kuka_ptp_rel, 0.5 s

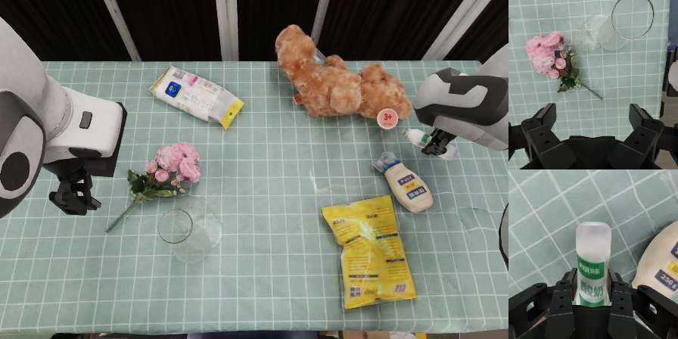R joints -8 25 -9 -120 6 144 49, 559 -424 72, 0 0 -100, -90 44 0, 33. L joints 1 -40 -1 -153 0 113 44, 333 253 301, -1 1 -100, -100 -2 1, 85. Camera 163 0 814, 37 1 -93, 7 -100 2

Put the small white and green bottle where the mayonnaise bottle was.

R: PTP_REL {A1 6.23, A2 -10.28, A3 0.34, A4 -13.43, A5 -2.45, A6 3.38, A7 7.87}
R: GRIP(0.0)
